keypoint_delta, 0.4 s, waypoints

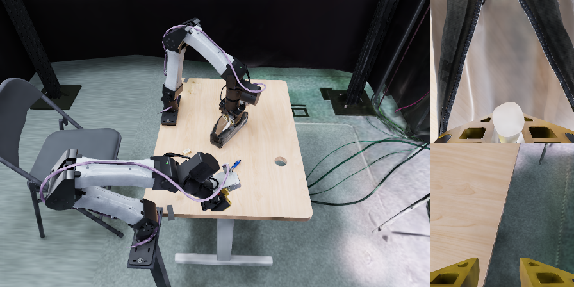R 35 814 530, 68 72 15, 21 1 -98, 29. L 67 887 963, -2 100 7, 77 6 -63, 12. Camera 953, 0 73 68, 100 0 0

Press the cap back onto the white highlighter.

R500500500499500504501500496 L501494498505499507522502492
